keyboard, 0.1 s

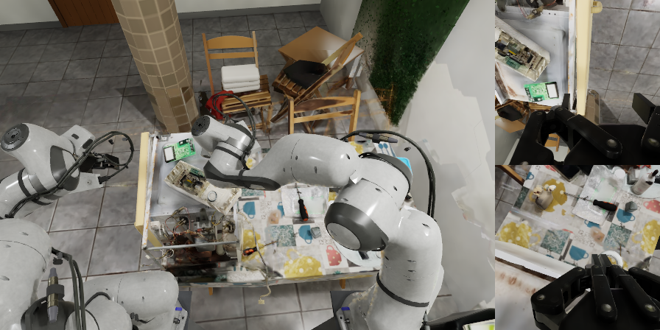R -16 920 604, 36 92 16, 43 -1 -90, 8. L -481 794 524, 8 93 36, -98 14 -14, 89. Camera 1319, -1 83 56, 100 1 0

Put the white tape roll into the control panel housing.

R> a12 r4 s8 e1 x8
